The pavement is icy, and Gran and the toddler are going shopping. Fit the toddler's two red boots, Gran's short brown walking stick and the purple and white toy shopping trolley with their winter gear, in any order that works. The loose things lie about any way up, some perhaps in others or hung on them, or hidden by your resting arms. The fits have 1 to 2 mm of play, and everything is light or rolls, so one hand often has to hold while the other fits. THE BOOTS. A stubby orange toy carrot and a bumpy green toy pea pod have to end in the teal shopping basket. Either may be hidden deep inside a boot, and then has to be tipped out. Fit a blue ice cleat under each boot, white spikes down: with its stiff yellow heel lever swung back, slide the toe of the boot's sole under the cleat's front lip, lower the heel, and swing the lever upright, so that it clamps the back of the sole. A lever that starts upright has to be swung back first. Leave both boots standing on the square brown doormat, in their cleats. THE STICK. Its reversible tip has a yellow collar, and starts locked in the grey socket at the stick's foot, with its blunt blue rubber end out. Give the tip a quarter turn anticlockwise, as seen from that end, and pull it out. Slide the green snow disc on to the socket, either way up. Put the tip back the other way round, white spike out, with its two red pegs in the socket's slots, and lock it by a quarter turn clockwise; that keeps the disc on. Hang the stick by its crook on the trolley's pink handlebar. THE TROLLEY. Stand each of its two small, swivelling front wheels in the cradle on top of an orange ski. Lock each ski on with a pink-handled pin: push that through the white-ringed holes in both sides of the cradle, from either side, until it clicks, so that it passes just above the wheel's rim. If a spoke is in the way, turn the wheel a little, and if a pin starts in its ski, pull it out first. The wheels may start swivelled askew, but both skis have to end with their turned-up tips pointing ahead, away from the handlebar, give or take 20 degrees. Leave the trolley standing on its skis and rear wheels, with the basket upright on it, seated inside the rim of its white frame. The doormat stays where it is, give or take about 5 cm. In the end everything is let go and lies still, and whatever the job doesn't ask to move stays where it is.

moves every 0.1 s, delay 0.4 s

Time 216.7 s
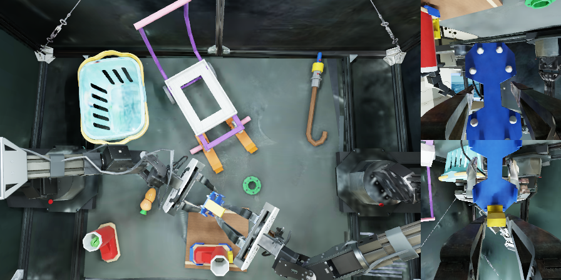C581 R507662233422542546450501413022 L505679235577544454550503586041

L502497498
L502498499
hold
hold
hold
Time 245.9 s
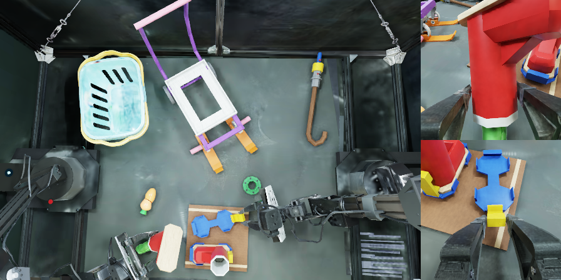C581 R524704223416550478475500597022 L470700208584520550551498414047

L506490509
L502494506
L501495505
L501495505
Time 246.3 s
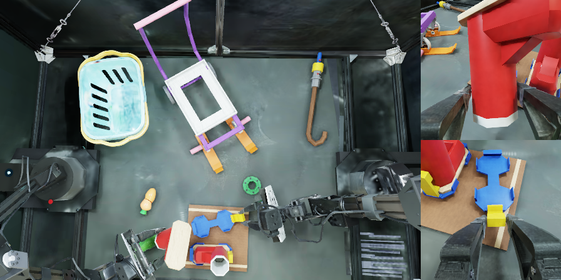C581 R524704223416550478475500597022 L475694212584520550552498414047

L501495505
L502496505
L501497504
L500499502
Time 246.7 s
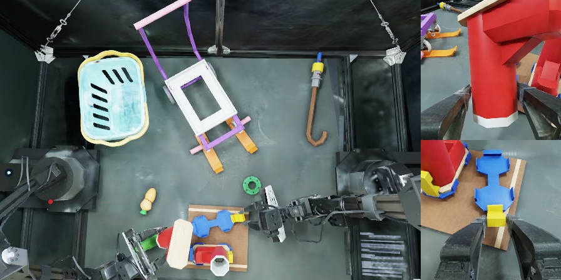C581 R524704223416550478475500597022 L476693212584520550551498414047

L500499501
hold
hold
hold
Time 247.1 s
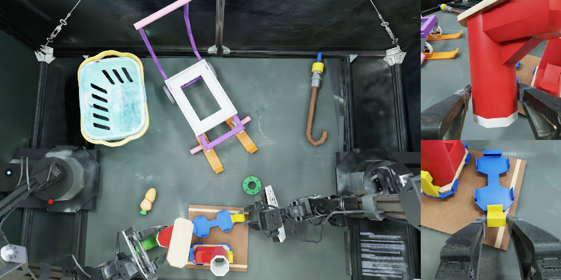C581 R524704223416550478475500597022 L476692213584519550552498414047

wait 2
L502491502506501504490
L505481503513502509490
L507474506516501512490
L507473507515501512490
L508473505514502512490
L508473505513502512490
L508478505513502512490
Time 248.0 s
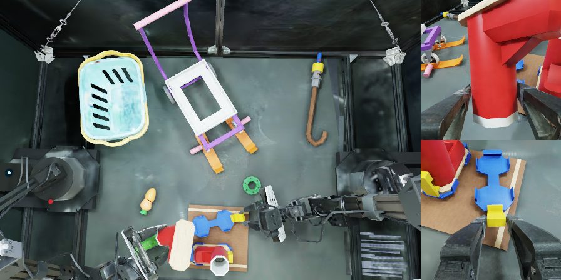C581 R524704223416550478475500597022 L477687215583519552549517415047

L508481505513503512490
L508485505514503512490
L508487505513503512490
L508490504513504512490
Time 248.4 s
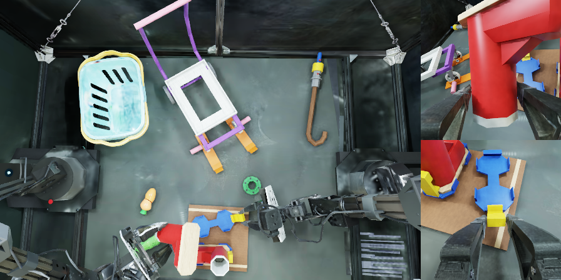C581 R524704223416550478475500597022 L478678219581522554541543420047

L509492504513504512490
L508494504512504512490
L509495504512504512490
L509496504512504512490
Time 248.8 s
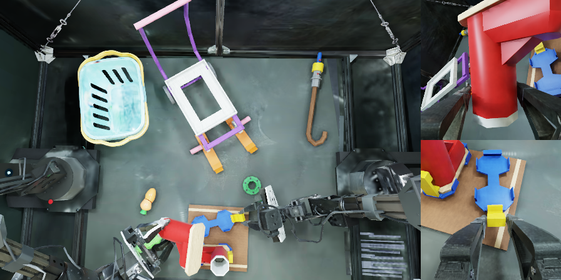C581 R524704223416550478475500597022 L480674222580524555528566431047

L509498504512505512490
L510499503512505512490
L510499503512505512490
L510500504512505512490
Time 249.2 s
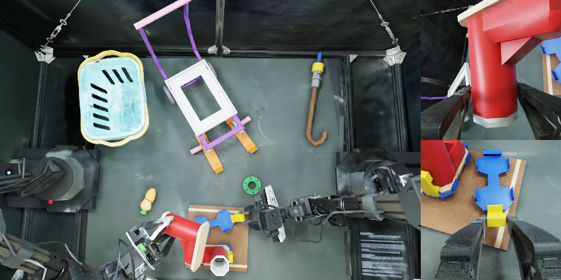C581 R524704223416550478475500597022 L482673225578527556511583445047

L510502504512505513490
L510503503512505513490
L510503503512505512490
L510504503512505512490
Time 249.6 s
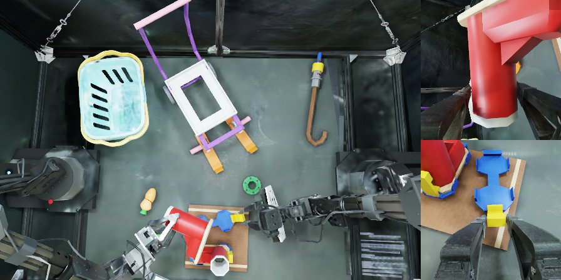C581 R524704223416550478475500597022 L484673228577530557492592463047

L510505503513505513490
L510505504513506514490
L510506503512506514490
L510507504512506513490
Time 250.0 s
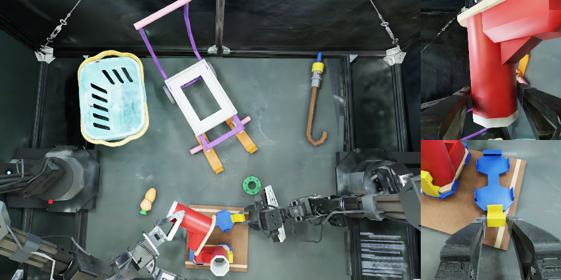C581 R524704223416550478475500597022 L486673231575533558473595482047

L510506504512506513490
L511506504512506514490
L511506504512507514490
L510506503511507513490
